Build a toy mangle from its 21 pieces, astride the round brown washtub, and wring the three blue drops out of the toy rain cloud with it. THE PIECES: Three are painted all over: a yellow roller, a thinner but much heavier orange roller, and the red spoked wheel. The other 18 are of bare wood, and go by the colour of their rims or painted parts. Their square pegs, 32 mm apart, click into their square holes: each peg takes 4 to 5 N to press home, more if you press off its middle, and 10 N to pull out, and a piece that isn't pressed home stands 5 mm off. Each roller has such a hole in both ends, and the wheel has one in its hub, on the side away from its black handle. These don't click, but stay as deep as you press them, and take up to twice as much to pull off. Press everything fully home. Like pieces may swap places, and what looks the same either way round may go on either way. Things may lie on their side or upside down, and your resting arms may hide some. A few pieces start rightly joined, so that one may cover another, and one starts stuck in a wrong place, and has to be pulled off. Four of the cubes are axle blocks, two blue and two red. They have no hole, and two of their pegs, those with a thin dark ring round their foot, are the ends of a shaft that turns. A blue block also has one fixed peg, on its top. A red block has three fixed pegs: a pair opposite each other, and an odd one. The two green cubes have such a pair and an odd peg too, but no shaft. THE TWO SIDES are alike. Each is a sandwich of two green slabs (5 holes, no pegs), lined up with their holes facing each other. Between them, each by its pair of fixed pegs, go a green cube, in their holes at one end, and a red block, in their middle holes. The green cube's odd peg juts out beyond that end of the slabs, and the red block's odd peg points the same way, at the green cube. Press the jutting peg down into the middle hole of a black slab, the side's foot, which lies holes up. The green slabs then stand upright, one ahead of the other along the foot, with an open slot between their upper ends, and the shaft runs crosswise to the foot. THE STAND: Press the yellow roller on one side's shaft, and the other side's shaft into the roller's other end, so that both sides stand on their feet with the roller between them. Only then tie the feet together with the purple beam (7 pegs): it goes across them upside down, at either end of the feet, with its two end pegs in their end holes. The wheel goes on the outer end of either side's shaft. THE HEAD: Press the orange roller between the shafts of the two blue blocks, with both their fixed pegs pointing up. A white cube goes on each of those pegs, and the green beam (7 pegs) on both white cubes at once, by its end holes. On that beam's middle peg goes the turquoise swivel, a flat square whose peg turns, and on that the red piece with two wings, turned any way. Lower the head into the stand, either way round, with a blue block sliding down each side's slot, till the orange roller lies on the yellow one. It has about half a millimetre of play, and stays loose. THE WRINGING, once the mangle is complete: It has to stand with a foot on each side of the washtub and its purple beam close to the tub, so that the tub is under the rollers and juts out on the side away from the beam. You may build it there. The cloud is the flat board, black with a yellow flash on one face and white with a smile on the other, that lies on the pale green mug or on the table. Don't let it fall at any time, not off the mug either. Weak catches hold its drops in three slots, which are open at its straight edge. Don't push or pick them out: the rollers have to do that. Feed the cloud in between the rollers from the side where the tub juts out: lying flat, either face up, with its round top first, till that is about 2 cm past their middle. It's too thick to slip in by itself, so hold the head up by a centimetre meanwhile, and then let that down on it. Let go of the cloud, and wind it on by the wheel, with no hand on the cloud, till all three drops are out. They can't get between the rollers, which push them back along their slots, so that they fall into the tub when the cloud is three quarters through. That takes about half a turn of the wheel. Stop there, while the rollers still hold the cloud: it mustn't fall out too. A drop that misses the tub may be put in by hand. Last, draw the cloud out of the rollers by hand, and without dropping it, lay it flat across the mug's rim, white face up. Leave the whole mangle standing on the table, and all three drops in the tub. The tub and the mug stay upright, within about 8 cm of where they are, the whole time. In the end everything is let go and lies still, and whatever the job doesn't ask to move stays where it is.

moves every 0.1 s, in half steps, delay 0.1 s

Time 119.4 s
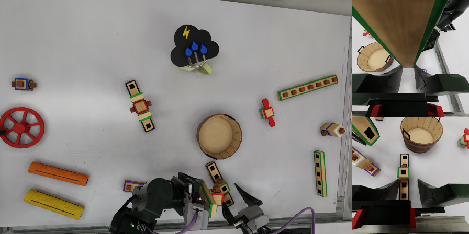C600 R570668184461544580589497545056 L545650192596526492491501400031

R476490498501492508500
R477490499501492508500
R478490498501492508500
R478490498499492507500
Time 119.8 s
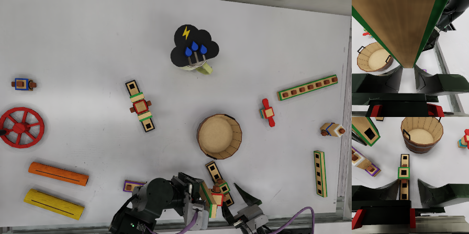C600 R570668184460544581589497546056 L545650192596526492491501400031

R480492496499492507500
R480492496499492507500
R480492496499492507500
R480492496499494507500
R480492496499494507500
R480492496499494507500
R480492496499494507500
R480492496499494507500
R481492498499494507500
R483492499499494507500
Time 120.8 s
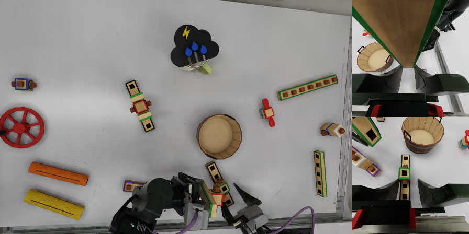C600 R569668184459544580588497547056 L545650192596526492491501400031

R486492499501496506500
R490494500
R492494501
R493496499
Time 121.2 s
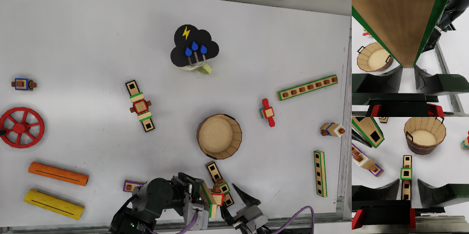C600 R568667184457543579588499548056 L545650192596526492491501400031

R493496499
R493496499
R494496501
R494496501
R494496501
R493496499
R493496499
R493496499
R494496501
R494496501
R494496501
R493496499
R494496501
R494496501
R494496501
R494496501
R494496501
R494496501
R494496501
R494496501
R494496501
R494496501
R496496499
R497496500
R496496502
R497496503
R497496503
R497496500500500500464
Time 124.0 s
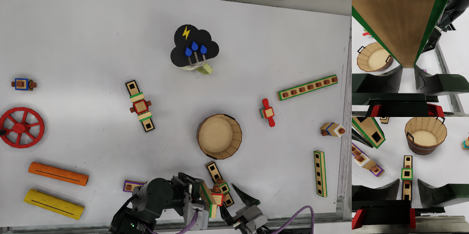C600 R567667184457543579588499548056 L545650192596526492491501400031

R497496500500500500464
R497496500500500500475
R499496502500500500490
R499496502500500500490
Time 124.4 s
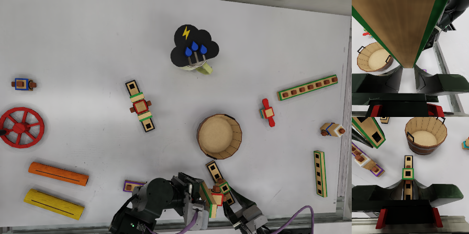C600 R567667184457543579588500548031 L545650192596526492491501400031

R499496502500500500490
R499496502
R497496500
R497496500
R497496500
R499496502
R497496500
R497496500
R497496500
R499496502
R497496500
R497496500
R497496500
R497496500
R499492502500496500490
R499486502500494500490
R502480504500482500490
R504476508502472501490
R508482509500458500490
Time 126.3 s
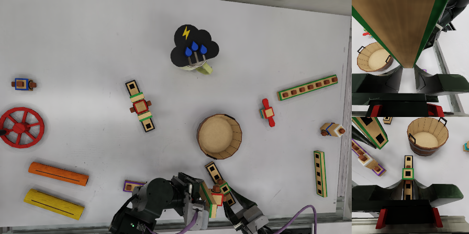C600 R567665184453543577585500552031 L545650192596526492491501400031

R509498502501448496490
R510516490499438492490
R508526481498432490490
R502522476496428492490
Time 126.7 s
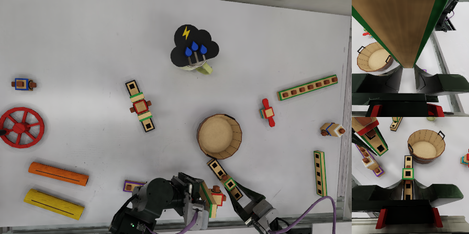C600 R570661190440541569576501565031 L545650192596526492491501400031

R497514475498424496490
R494510472498422499490
R489504476500422500490
R485494480500424503490
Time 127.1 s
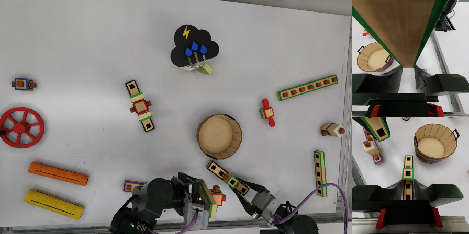C600 R574665190426546549556501583031 L545650192596526492491501400031

R485492480502424504490
R489500478501432506490
R494510472499438504490
R495512468496450505490 L500488500
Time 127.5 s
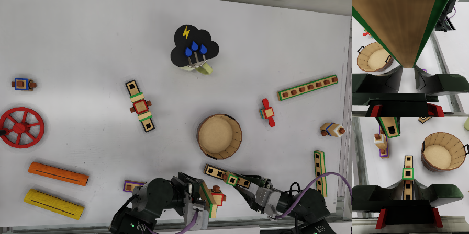C600 R573664192415546527530499596031 L545650192596526492491501400031

R496510471495460506490 L502478501
R494506472496472507490 L512450505500502503490
R495506475495482506490 L523422506503502505490
R496502476495488506490 L538456508504500508490
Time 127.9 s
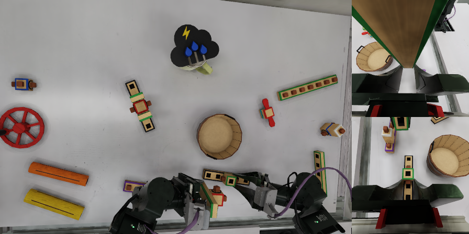C600 R573666191412545513514498599031 L546648192596526491491499400031

R496502479492492506490 L543512501503500515490
R496502479491492505490 L537570496496496520490
R502510476487494503490 L533596501496494520490
R504516473484496500490 L529586508501492514490
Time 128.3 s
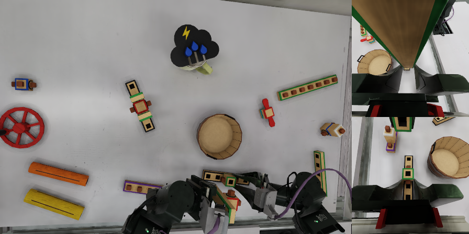C600 R573666190412545512512497599031 L553647191594531487487499401031

R507522472481498498490 L527568512508494506490
R508522471481500498490 L517548511509494502490
R507522469481498498490 L516538508507494501490
R507522469481498498490 L519528505506494499490
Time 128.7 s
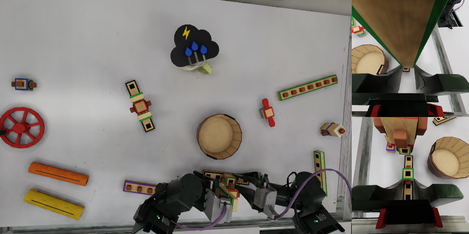C600 R573666190412545512512497599031 L556658191592536488487498401031

R507522469481500498490 L522526505506494499490
R507522469481500498490 L520528501503494500490
R507522472481500498490 L513522503503494500490
R507522469481498498490 L512518505502494501490
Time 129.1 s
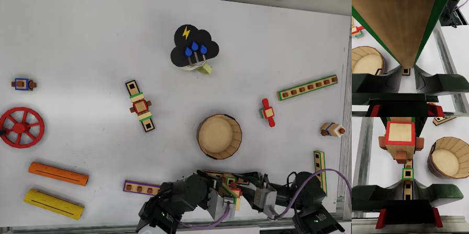C600 R573666190412545512512496599031 L560661190592536488487500401031

R507522469481498498490 L512514505
R507522469481500498490 L515512504
R507522469481500498490 L513508506
R506522471481500498490 L512504510501494498490
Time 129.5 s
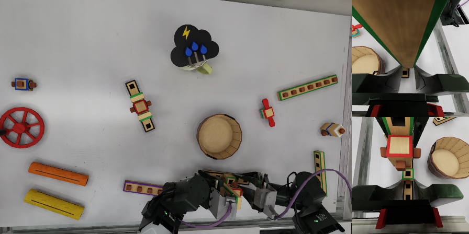C600 R573667190412545512512496599031 L561663189592537488487499401031

R507522469481500498490 L513500513503494497490
R507522469481498498490 L511498515503494497490
R507522469481498498490 L511498512504496498490
R507522472481500498490 L508496512505496497490
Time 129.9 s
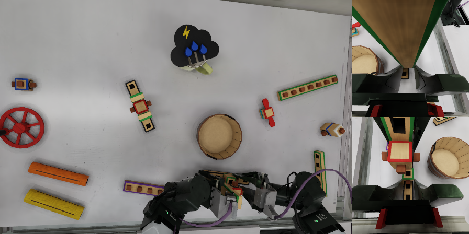C600 R573667190412545512512496599031 L562664189592538488488499401031

R507522469481500498490 L508494512505496497490
R507522469481500498490 L507494514505496497490
R507522469481500498490 L505496512504496498490
R506522471481498498490 L505496512504496498490
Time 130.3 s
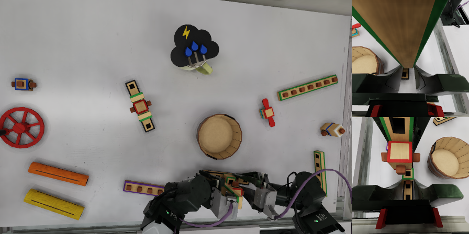C600 R573667190412545512512496599031 L562664189592537489488499401031

R507522469481498498490 L505496512
R507520472481498498490 L505496512504496498490
R507520472481500498490 L505496512
R507520472483500499490 L505496512504496498490
R506518474483500499490 L507496511
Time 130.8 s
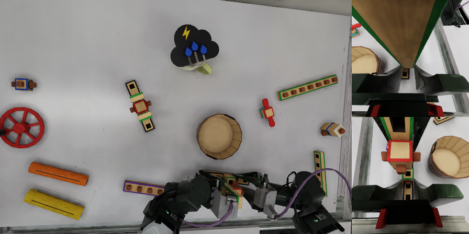C600 R573667190412545512512497599031 L562664189592537489488499401031

R506518474483498499490 L505496509
R506518474483498499490 L505498507
R506518474483498499490 L505496504
R506518474484500497490 L505498504
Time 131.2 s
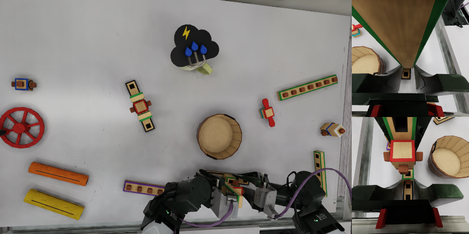C600 R573667190411545511512498599031 L563664190592537490490501401031

R506518474484500497490 L503496503
R506518474484500497490 L503496503
R506518474484500497490 L503496503
R506518474484500497490 L503496503
R506518474484500497490 L503496503
R506518474484498497490 L503496503
R505516475487500497490 L503498503
R504516480488500498490
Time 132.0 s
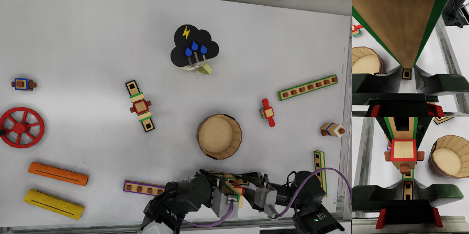C600 R573667190411545511512499599031 L563664190592537491490501401031

R504514480490500497490
R505514481490500497490
R505516481490500497490
R505516481490500497490
R504516480490500497490
R504516480490500497490
R504514480490500497490
R505516481490500497490
R505516481490500497490
R505514481490500497490 L497504500
R504514480490500497490 L496508502500502500490
R505516481490500497490 L497514503498504499490
R505516481490500497490 L497518503
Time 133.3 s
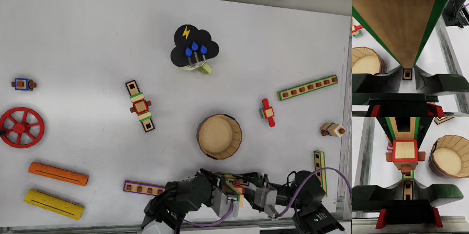C600 R574667190411545511511499599031 L563664191592537491490501401031

R505514481490500497490 L500512500500506497490
R504514480490500497490 L500502500501506496490
R504514480490500497490 L496500499501506496490
R505514481490500497490 L496500499501506498490
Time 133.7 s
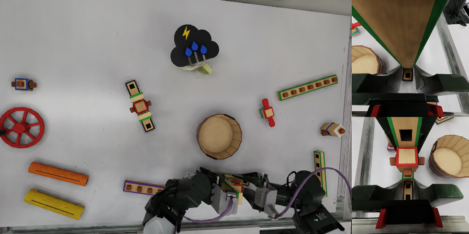C600 R574667190411545511511499599031 L564666191592537490489500401031

R505514481490500497490 L494500498501506498490
R505514481490500497490 L494500498
R504514480490500497490 L494500498
R504514480490500497490 L494500498
R504514480490500497490 L494500498
R505514481490500497490 L494500498
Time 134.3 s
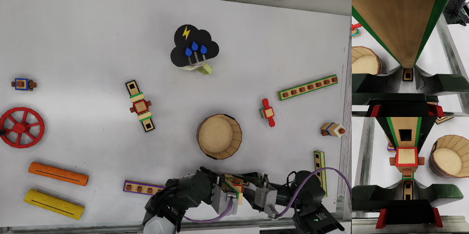C600 R574667189411545511511499599031 L564666191593536490488501401031

R505514481490500497490 L495500496
R504514483490500497490 L497502495
R505514481490500497490 L498502496
R505514481490500497490 L498502496
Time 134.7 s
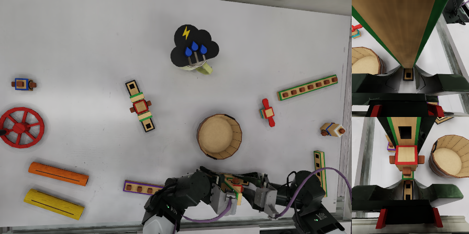C600 R574667189411545511511499599031 L564666191593536489487502401031

R505514484490500497490 L498502496
R504514483490500497490 L498502496
R504514483490500497490 L498502496
R504514483490500497490 L498502496
R504514483490500497490 L497502497
R504514483490500497490 L497502497
R505514484490500497490
R505514484490500497490
R505514484490500497490
R504514483490500497490
R504514483490500497490
R504514483490500497490
R505514484490500497490
R505514484490500497490
R505514484491500498490
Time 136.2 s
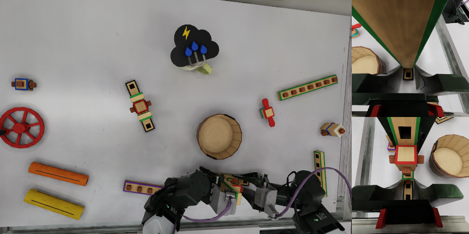C600 R574667189411545510511500599031 L563666191592536488487501401031

R506514487493500496490
R504514485493500496490
R504514485493500496490
R504514485493502496490
R506514487493502496490
R506514487493502496490
R506514487493502496490
R506514487493502496490
R506514487493502496490
R506514487493502496490 L501498498
R506514487493502496490 L503494500
R505512488493502496490 L506496499501500498490
R505512488493502496490 L506494499
R505512488493502496490 L508494499
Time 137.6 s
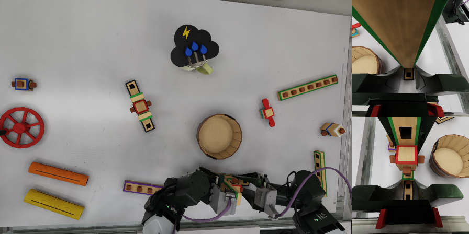C600 R574667189411544510511500599031 L563666191592536488487501401031

R505514488493502496490 L510494500
R505512488493502496490 L510494500
R505512488493502496490 L511494499501502498490
R505512488493502496490 L511494499
R505512488493502496490 L511494499
R505512488493502496490 L511494499
R505514488493502496490 L511494499
R505514488493502496490 L510494500
R505512488493502496490 L507498501
R505512488493502496490
R505512488493502496490
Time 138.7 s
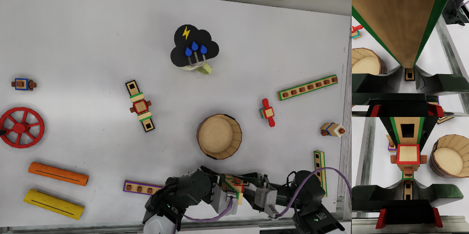C600 R574667189411544510511500599031 L564666192593536488487501401031

R505512488493502496490
R505512488493502496490
R505512488493502496490
R505512488493502496490
R505512488493502496490
R505512488493502496490
R505512488493502496490
R505512488493502496490
R506514487493502496490
R505512488493502496490 L501498498
R505512488493502496490 L500496497
R505512488493502496490 L498496496
R505512488493502496490 L497496497
R505512488493502496490 L497496497
R505514488493502496490 L497496497
R505512488493502496490 L497496497
R505512488493502496490 L498496496
R505512488493502496490 L498496496
R505512488493502496490 L497496497
R505512488493502496490 L498496496
R505512488493502496490 L498496496
R505512488493502496490 L497496497
R505512488493502496490 L498496496
R505512488493502496490 L498496496
R505512488493502496490 L497496497
R505512488493502496490 L497496497
R505512488493502496490 L498496496
R505512488493502496490 L498496496
R505512488493502496490 L497496497
R505512488493502496490 L497496497
R505512488493502496490 L498496496
R505512488493502496490 L498496496
R505512488493502496490 L498496496
R505512488493502496490 L498496496
R505512488493502496490 L498496496
R505512488493502496490 L498496496
R505512488493502496490 L497496497
R505512488493502496490 L497496497
R505512488493502496490 L497496497
R505512488493502496490 L497496497
R505514488493502496490 L498496496
R505512488493502496490 L498496496
R505512488493502496490 L497498497
R505512488493502496490
R505512488493502496490
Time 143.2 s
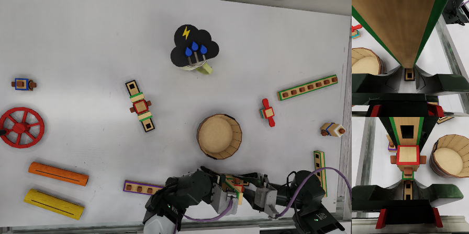C600 R574667189411544510511500599031 L564666191592536488487501401031

R505512488493502496490
R505512488493502496490
R505514488493502496490
R505512488493502496490
R505512488493502496490
R505512488493502496490
R505512488493502496490
R505512488493502496490
R505512488493502496490
R505512488493502496490 L499500502
R505512488493502496490
R505514488493502496490
R505512488493502496490
R505512488493502496490
R505512488493502496490
R505512488493502496490
R505512488493502496490
R505512488493502496490
R505512488493502496490
R505512488493502496490
R505512488493502496490
R505512488493502496490
R505512488493502496490
R505512488493502496490
R505512488493502496490
R505512488493502496490
R505512488493502496490
R505512488493502496490
R505512488493502496490 L498500499
R505512488493502496490 L496504499
R505514488493502496490 L496504499500498500490
R505512488493502496490 L494506498
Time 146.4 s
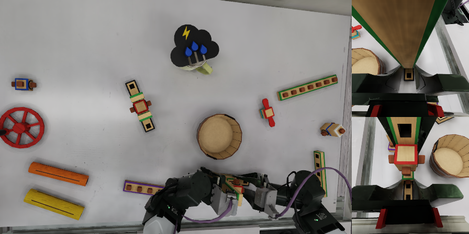C600 R574667189411544510511500599031 L564665191593536487486501401031

R505512488493502496490 L494506501
R505512488493502496490 L497504503
R505512488493502496490 L498502506
R505512488493502496490 L498502506
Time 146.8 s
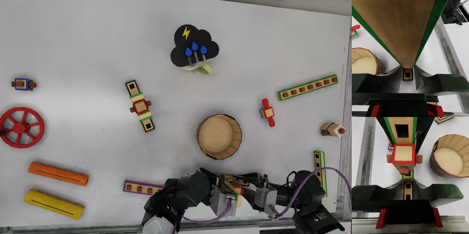C600 R574667189411544510511500599031 L563666190593535487485501401031

R505512488493502496490 L498502506
R505512488493502496490 L498502506
R505512488493502496490 L498502506
R505512488493502496490 L498502506
R505512488493502496490 L498502506
R505514488493502496490 L498502506
R505512488493502496490 L496504505
R505512488493502496490 L497504503
R505512488493502496490 L499504504
R505512488493502496490 L498502506
R505512488493502496490 L498502506
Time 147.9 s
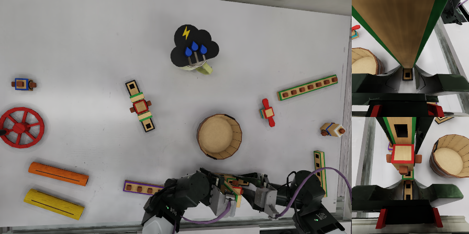C600 R574667189411544510511500599031 L563666190593535487485501401031

R505512488493502496490 L498502506
R505512488493502496490 L498502506
R505512488493502496490 L498502506
R505512488493502496490 L496504507
R505512488493502496490 L496504507
R505512488493502496490 L496504507
R505512488493502496490 L496504507
R505512488493502496490 L496504507
R505512488493502496490 L498504506
R505512488493502496490 L499504504
R505512488493502496490 L500504503
R505512488493502496490 L500504503
R505512488493502496490 L500504503
R505512488493502496490 L500504503
R505512488493502496490 L500504503
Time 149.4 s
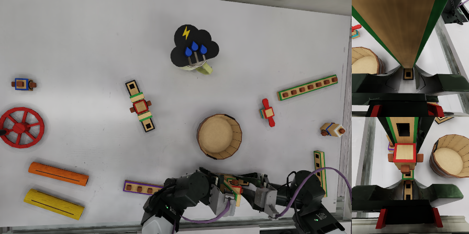C600 R574667189411544510511500599031 L563666191593535488486502401031

R505512488493502496490
R505512488493502496490
R505512488493502496490
R505512488493502496490
R505512488493502496490
R505512488493502496490
R505512488493502496490
R505512488493502496490
R505512488493502496490
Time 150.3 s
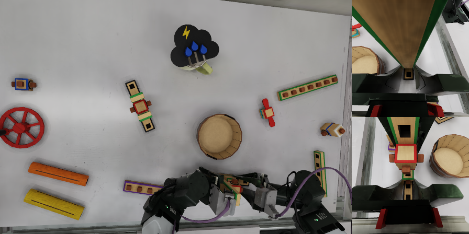C600 R574667189411544510511500599031 L563666191593536488487502401031

R505512488493502496490
R505512488493502496490
R505512488493502496490 L504498495
R505512488493502496490 L508498494497502500490
R505512488493502496490 L509498492
R505512488493502496490 L511498493
R505512488493502496490 L511498493500504500490
R505512488493502496490 L512498495
R505512488493502496490 L511498493
R505512488493502496490 L511498493
R505512488493502496490 L509498495
